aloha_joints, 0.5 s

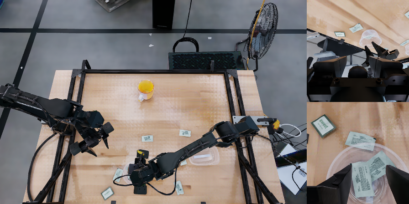R joints 27 139 114 -30 17 23, -216 100 76, 3 63 -78, 100 -4 1, 39. L joints -14 61 51 -47 24 32, -141 224 195, -52 -37 -77, 58 -81 0, 49. Camera -307 6 1039, 42 0 -91, 1 -100 0
[-0.249, 1.072, 0.894, -0.824, 0.424, 0.558, 0.61, 0.466, 2.418, 1.990, -0.523, 0.291, 0.398, 0.48]

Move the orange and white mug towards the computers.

[-0.249, 1.072, 0.894, -0.824, 0.424, 0.558, 0.63, 0.480, 2.038, 1.627, -0.527, 0.299, 0.410, 0.63]
